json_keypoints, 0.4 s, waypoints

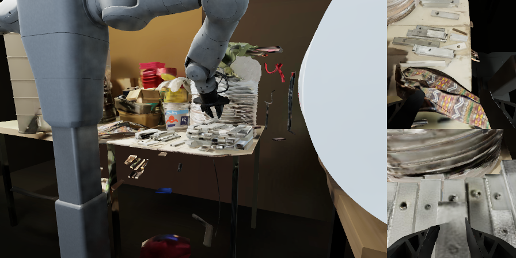R 383 -350 124, 63 -5 -78, -9 -100 0, 29. L 336 221 328, 0 -58 -81, -100 1 -1, 59. Camera -545 -608 248, 92 36 -18, 36 -93 0
{"right": {"points": [308.5, -343.5, 217.8, 385.6, -325.5, 124.4, 381.4, -374.5, 124.4]}, "left": {"points": [335.8, 290.5, 425.3, 296.2, 220.9, 327.5, 375.5, 220.3, 328.0]}}

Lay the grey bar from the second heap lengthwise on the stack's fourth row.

{"right": {"points": [308.0, -345.7, 219.1, 384.3, -341.9, 126.1, 382.5, -361.8, 125.9]}, "left": {"points": [335.8, 290.6, 425.3, 295.8, 221.0, 327.5, 376.1, 220.4, 328.0]}}
